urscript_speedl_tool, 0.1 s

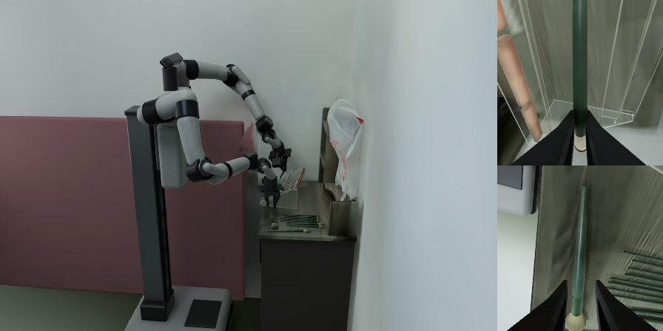R 98 816 1719, 4 100 -5, 99 -3 15, 24. L 171 733 1960, 27 95 15, -94 23 26, 9. Camera 865, 0 34 94, 100 0 0

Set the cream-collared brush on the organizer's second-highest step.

speedl(in_tool([0.010, 0.004, 0.016, 0.03, 0.03, 0.07]), a=5) # right
rq_move(185) # right
speedl(in_tool([0.000, 0.009, 0.020, 0.00, 0.00, 0.00]), a=5) # left
rq_move(255) # left
